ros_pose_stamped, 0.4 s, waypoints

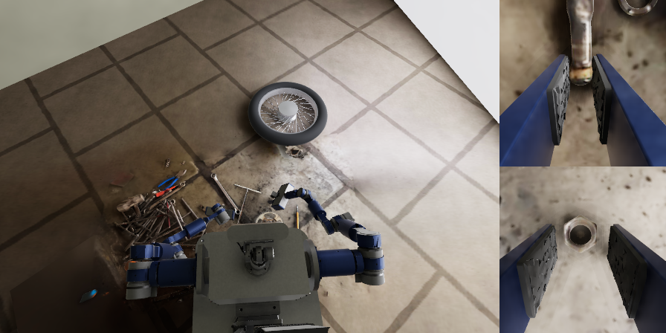R 497 -141 19, 25 43 -87, 87 -50 0, 35. L 401 161 15, 16 -3 -99, -21 -98 0, 15. Camera -140 31 1600, 49 -3 -87, -6 -100 0
right_pose: {position: {x: 0.4968, y: -0.1405, z: 0.0187}, orientation: {x: -0.836, y: -0.484, z: -0.224, w: 0.129}}
right_gripper: {position: 0.0352}
left_pose: {position: {x: 0.4012, y: 0.1608, z: 0.0149}, orientation: {x: 0.991, y: -0.106, z: 0.083, w: 0.007}}
left_gripper: {position: 0.0148}

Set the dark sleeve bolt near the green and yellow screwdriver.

right_pose: {position: {x: 0.4965, y: -0.1316, z: 0.0627}, orientation: {x: -0.827, y: -0.494, z: -0.231, w: 0.134}}
right_gripper: {position: 0.0354}
left_pose: {position: {x: 0.4080, y: 0.1522, z: 0.0557}, orientation: {x: 0.982, y: -0.164, z: 0.088, w: 0.017}}
left_gripper: {position: 0.0000}
